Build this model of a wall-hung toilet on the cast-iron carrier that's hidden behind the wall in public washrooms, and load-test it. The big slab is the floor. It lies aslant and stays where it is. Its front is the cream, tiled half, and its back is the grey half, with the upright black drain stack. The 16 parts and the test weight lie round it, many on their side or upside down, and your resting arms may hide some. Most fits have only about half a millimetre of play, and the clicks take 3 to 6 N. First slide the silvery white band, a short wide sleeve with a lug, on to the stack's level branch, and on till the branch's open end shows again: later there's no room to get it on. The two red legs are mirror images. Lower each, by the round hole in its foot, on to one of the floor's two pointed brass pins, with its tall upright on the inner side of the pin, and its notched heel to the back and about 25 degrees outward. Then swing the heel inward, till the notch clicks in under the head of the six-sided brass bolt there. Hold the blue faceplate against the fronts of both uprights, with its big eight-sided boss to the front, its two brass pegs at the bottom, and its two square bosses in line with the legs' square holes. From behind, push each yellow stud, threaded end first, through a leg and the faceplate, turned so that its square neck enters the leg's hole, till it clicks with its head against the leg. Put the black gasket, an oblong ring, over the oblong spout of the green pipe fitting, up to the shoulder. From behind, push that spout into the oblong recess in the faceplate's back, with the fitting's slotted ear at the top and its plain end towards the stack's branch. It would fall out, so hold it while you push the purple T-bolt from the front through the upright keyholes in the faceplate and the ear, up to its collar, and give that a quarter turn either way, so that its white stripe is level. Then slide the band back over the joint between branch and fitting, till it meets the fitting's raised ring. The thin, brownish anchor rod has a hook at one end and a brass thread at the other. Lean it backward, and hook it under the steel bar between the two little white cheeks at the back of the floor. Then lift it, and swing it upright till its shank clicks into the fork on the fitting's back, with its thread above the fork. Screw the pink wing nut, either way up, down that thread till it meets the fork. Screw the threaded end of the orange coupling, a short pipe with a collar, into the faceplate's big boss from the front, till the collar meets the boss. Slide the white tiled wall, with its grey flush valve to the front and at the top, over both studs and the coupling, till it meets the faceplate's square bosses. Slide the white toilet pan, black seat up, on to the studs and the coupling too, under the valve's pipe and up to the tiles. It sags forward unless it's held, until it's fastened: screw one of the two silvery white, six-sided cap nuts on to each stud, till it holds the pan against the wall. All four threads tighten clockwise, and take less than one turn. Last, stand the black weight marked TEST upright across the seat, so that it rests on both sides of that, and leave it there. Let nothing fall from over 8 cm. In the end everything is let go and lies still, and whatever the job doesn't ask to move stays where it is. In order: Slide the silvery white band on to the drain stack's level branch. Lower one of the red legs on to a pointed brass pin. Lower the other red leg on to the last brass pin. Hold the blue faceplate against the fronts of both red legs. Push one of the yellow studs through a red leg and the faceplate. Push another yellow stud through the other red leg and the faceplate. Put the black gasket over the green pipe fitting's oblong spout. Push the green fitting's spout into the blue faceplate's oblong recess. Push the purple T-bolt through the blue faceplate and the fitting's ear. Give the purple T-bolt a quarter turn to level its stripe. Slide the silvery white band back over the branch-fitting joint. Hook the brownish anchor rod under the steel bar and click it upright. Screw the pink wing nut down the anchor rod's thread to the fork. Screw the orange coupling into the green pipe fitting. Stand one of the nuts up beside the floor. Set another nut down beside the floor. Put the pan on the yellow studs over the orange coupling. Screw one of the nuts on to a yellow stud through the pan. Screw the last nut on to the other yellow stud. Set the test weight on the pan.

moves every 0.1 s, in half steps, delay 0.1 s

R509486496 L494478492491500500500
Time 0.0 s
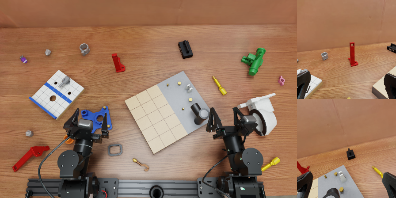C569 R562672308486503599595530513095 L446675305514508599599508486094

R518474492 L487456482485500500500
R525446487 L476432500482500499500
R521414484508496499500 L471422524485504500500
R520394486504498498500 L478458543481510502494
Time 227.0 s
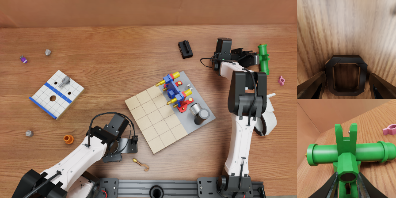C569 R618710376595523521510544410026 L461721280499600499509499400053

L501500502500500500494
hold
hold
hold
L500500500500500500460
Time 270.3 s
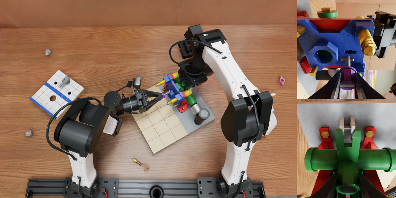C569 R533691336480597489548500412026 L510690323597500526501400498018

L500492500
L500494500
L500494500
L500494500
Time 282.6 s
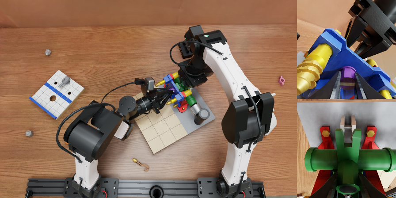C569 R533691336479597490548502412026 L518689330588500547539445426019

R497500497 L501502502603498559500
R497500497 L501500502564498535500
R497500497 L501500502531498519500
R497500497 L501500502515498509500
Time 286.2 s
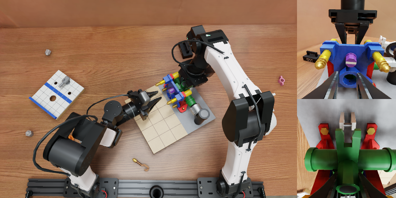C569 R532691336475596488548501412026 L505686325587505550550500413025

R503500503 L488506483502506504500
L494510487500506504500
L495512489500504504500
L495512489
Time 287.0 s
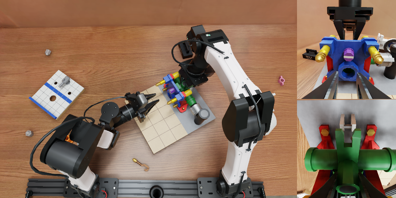C569 R533691336476596488548501412026 L503687323587507548548501413025

hold
hold
hold
L493490494509502511500
L489476490519504522500
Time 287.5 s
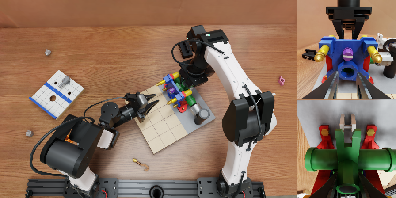C569 R533691336476596488548501412026 L503688323587508548548501412025

L492458482531508530500
L501448478541512532500
L508450479543512533500
L515448484548512533500
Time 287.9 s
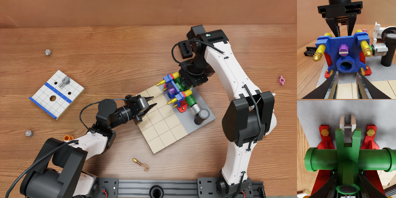C569 R533691336476596488548501412026 L501685319587519546543514411025

L524444489550512532500
L530448489551510534500
L533454490551508534500
L534458493549506535500
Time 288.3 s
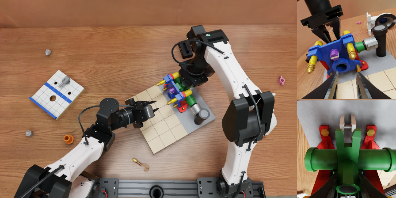C569 R533691336476596488548501412026 L503680314586528542531536412025

L537464494549504535500
L540466495549504535500
L540472497547502536500
L541476499546502534500
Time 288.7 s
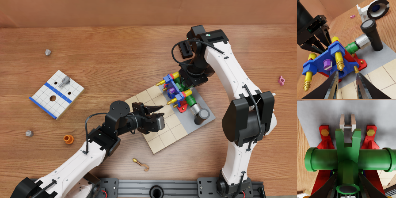C569 R533691336476596488548501412026 L509679309583537542516557419025

L542482501546500534500
L542486501544500535500
L543494503542500536500
L545502506541500536500
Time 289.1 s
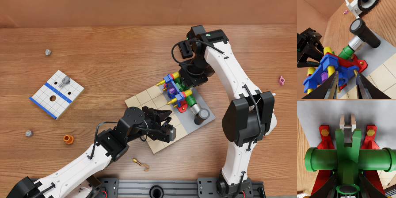C569 R533691336476596488548501412026 L516678305579543545499573432025

L544510509539500537500
L544514511539498537500
L543514513541500536500
L542516516541500536500
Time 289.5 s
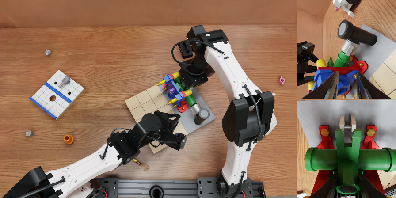C569 R533691336476596488548501412026 L523682302572549549481582446025

L531502519531498525500
L530498522530498522500
L532494523528498518500
L535500519526500519500
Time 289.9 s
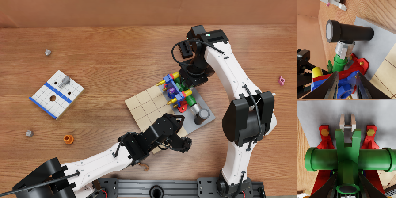C569 R533691336476596488548501412026 L527686303565553554467585458025

L527496516520500515500
L524492515518498511500
L525488517516498510500
L527494516516500510500
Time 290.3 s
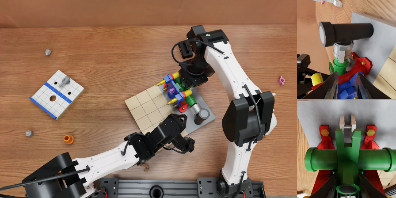C569 R533691336476596488548501412026 L529688304561554558459584466025

L527494516517500512500
L528498514517500512500
L527492512515500509500
L523490512511500504500
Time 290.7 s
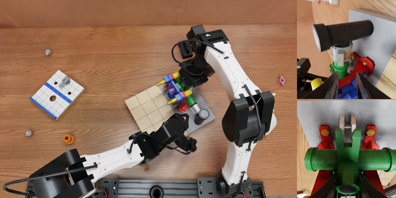C569 R533691336476596488548501412026 L531690306558554560452583471025

L519486509507498501500
L519484507506498499500
L519484507505498498500
L518486505
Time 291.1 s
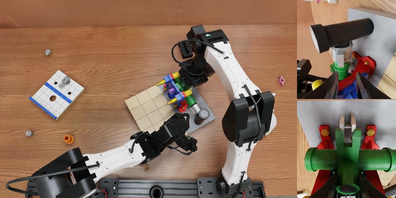C569 R533691336476596488548501412026 L532690306558554561450583474025

L515488504
L510494502
L505498502
hold
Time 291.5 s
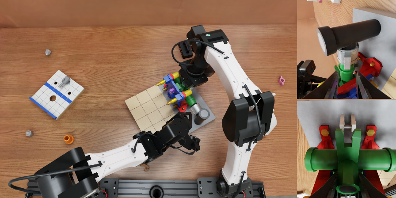C569 R533691336476596488548501412026 L534688307558553563451584475025

hold
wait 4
L507506510
L513512518499498498500
L514516520
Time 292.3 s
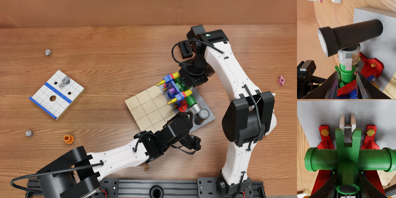C569 R533691336476596488548501412026 L535689308558552563452584475025

L510518517
L509512516
L507510516
L505508515
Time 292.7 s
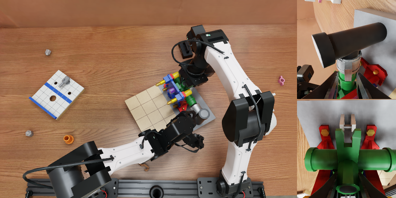C569 R533691336476596488548501412026 L538691309558552563452584475025

L503510516
L502510519
L499510518
L498506514
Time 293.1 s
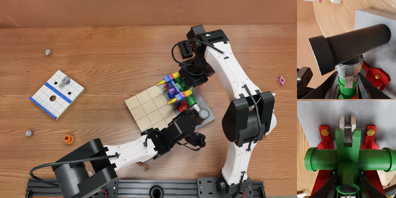C569 R533691336476596488548501412026 L540692311558552563452584475025

L496504511
L495502509
L493502510
L493502510
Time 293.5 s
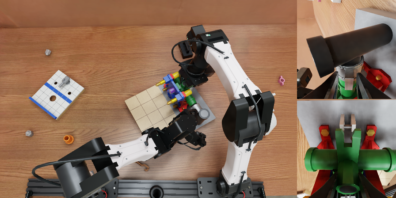C569 R533691336476596488548501412026 L540693311558552563452584475025

L496502506498500501491
L498502501498502501491
L500502500498502501495
hold
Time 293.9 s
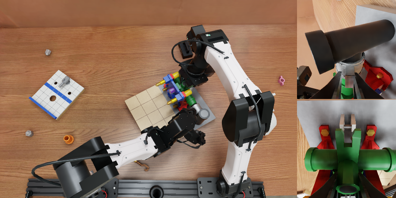C569 R533691336476596488548501412026 L539693312557552564452584475016

hold
hold
L500502500500500500493
L500500500500500500493
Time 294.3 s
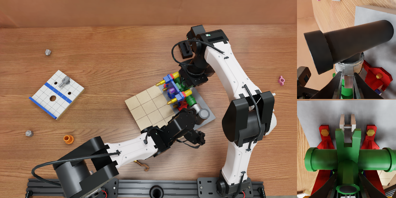C569 R533691336476596488548501412026 L539693312558552563452584475014

hold
hold
hold
hold
L500500500500498500490
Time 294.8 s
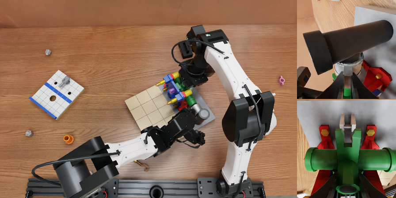C569 R533691336476596488548501412026 L539693312558552563452584474010

L500500500500498500490
L500500500500498500491
L500500500500500500491
L500500500500500500491
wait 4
L500498500
L501498502
L498498505
L495498509502498499491
L494498511
L493498514
L491498515
L490498518
L489498520
L488498521
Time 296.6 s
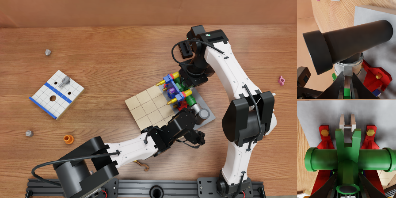C569 R533691336476596488548501412026 L539693312558552563452584474010

L489498520
L497498508
L498498505
L498498505
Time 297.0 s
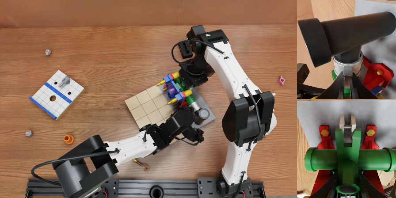C569 R533691336476596488548501412026 L538693315557552563452584474010

L498498505
L498498505
L499500503
L499500503
hold
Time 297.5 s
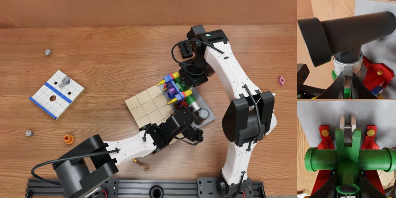C569 R533691336476596488548501412026 L538693315557552563452584474010

hold
L496500506
L493500510498498501491
L491500513
L490498518
L489498518
L489498520
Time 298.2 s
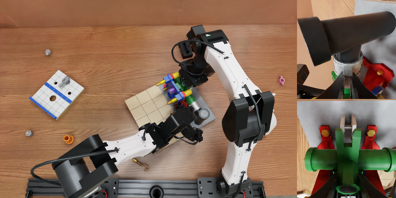C569 R533691336476596489548502412026 L538693315558553562452584474010

L488498521
L487498524503494501491
L488498523503492503491
L488498521503492503491
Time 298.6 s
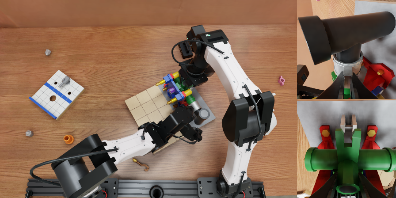C569 R533691336476596489548502412026 L538693315559553561452584474010

L488498521503492503491
L488498521503492503491
L488498521503492503491
L488498521503492503491
L486498522503492503491
L488498523503492503491
L488498521503492503491
L488498521503492503491
L488498521503492503491
L488498521503492503491
L488498521503492503491
L499498503503494501491
L509498485501496502491
L510498484
L505496491500494504491
L499496498498496505491
L496494502496496506491
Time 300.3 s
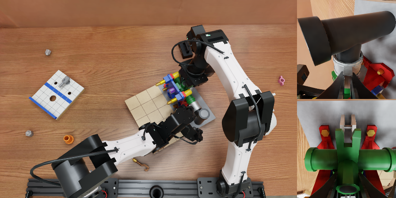C569 R533691336476596488548501412026 L538693315558554562451583474010

L494494501495496509491
L495494498499498503491
L492494501501498497491
L491494504505496496491
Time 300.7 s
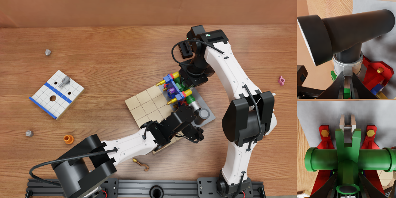C569 R533691336476596488548501412026 L538693316556556561448581472010

L494490507506494493491
L494490505507494492491
L492492506507494492491
L487496506507494492491
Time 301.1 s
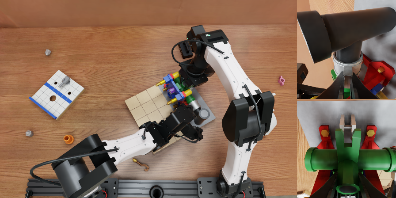C569 R533691336476596488548501412026 L537693316557554562451583473010

L484498503507494492491
L483500501506494493491
L488500503502494499491
L491498509500494504491
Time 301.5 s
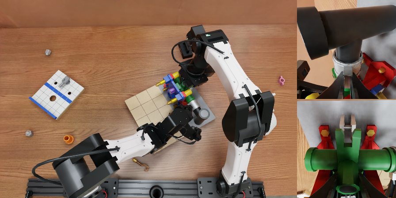C569 R533691336476596488548501412026 L537693316559550564454586476010

L493496510499494507491
L494496511497494508491
L496496506499496507491
L495496504500496504491
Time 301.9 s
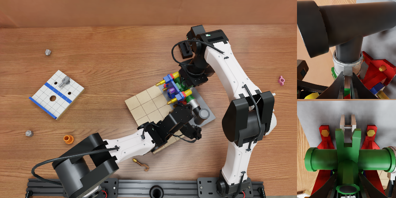C569 R533691336476596488548501412026 L537693317557552564453584474010

L495496504
L495496504
L495496504
L495496504
L495496504
L495496504
L495496504
L495496504
L495496504
L495496504
L495496504
L498498501498500501491
L504498498497504499491
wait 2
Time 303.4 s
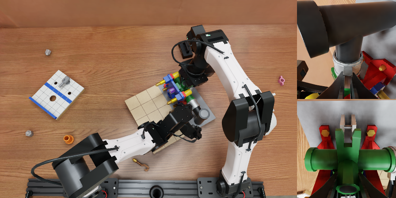C569 R533691336476596488548501412026 L537693317557552563452584474010

R498500501500500500514 L500498500498502501514
R498500501500500500514 L500498500498500501514
R500500500500500500512 L502498499498500501511
L504502494
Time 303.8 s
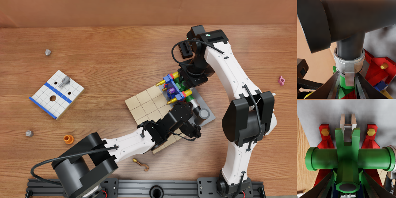C569 R533691336475596488548502412038 L536693318557552564452584474022

L503502492
L503502492
R506482504 L495492480
R509468505 L487482471
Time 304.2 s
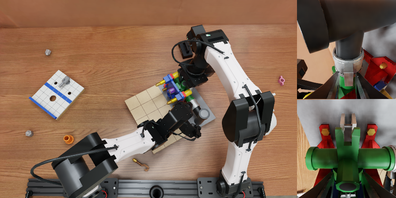C569 R533691336475596488548501412038 L536693318556553563451583473022

R509464509 L482476471
R510472513 L480472470
R512480512 L475488470
R512486512 L473498470
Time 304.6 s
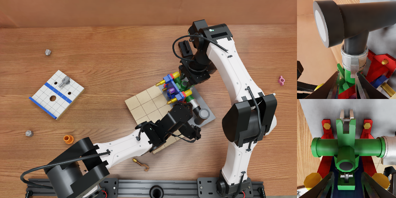C569 R533683335475596489548502412039 L535689316557552563452584474022

R512494512 L475500474
R512498512 L476500476
R514502511 L477500478
R515506513 L479500477
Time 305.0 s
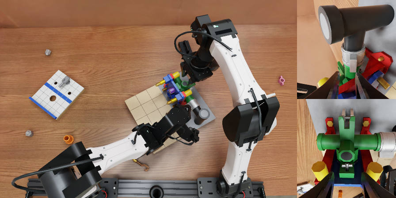C569 R533678336475596490547504412039 L533687313558552562452584474022

R512512512 L478500479
R510518513 L481504482
R509526511494498496500 L483506486
R509530511494498496500 L483510486
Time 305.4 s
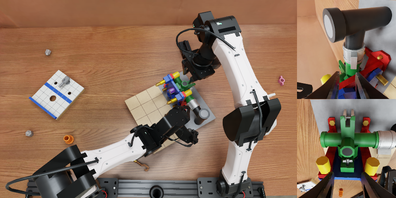C569 R534675336474596491547505412039 L532686312558552562452584474022

R509530511494498496500 L483510488
R509528511494498496500 L483510488
R509528511494498496500 L483508488
R510524507495500498500 L488506492
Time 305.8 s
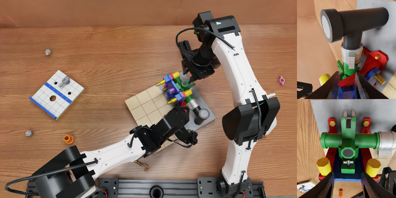C569 R534677337475596490548504412039 L531686311558553562452584474022

R506514504 L492502497
R503504501 L496502500
R502504499
hold
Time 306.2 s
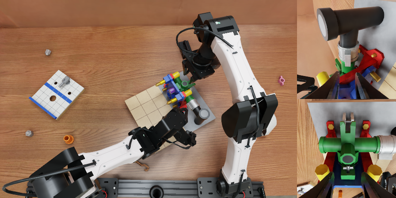C569 R535679337475596489548502412039 L530687311557553563452583473022

hold
R501504497
R501504497
R501504497
R501504497
R501504497
R499502498
R499502498
hold
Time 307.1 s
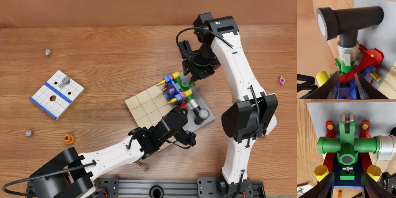C569 R535679337475596488548502412039 L530687311557553563452583473022

L505468487
L508434474
L510386465
L516344468508498488500
